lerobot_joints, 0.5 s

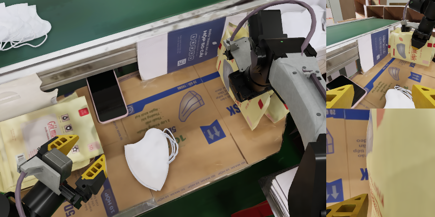R joints -9 102 79 -51 2 -22, 384 -264 108, 27 -7 -96, 21 -97 13, 28. L joints 9 49 16 26 57 5, 269 105 214, 68 -73 -8, -73 -68 1, 60. Camera 59 7 806, 41 -9 -91, -21 -98 0
{"right_j1.pos": -9.3, "right_j2.pos": 102.0, "right_j3.pos": 78.9, "right_j4.pos": -51.2, "right_j5.pos": 1.7, "right_j6.pos": -22.4, "right_grip.pos": 30, "left_j1.pos": 9.4, "left_j2.pos": 49.4, "left_j3.pos": 15.8, "left_j4.pos": 26.0, "left_j5.pos": 56.7, "left_j6.pos": 5.5, "left_grip.pos": 64}

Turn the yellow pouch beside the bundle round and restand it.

{"right_j1.pos": -8.8, "right_j2.pos": 105.7, "right_j3.pos": 84.8, "right_j4.pos": -54.2, "right_j5.pos": -2.6, "right_j6.pos": -20.7, "right_grip.pos": 30, "left_j1.pos": 9.4, "left_j2.pos": 49.4, "left_j3.pos": 15.8, "left_j4.pos": 26.0, "left_j5.pos": 56.7, "left_j6.pos": 5.5, "left_grip.pos": 64}
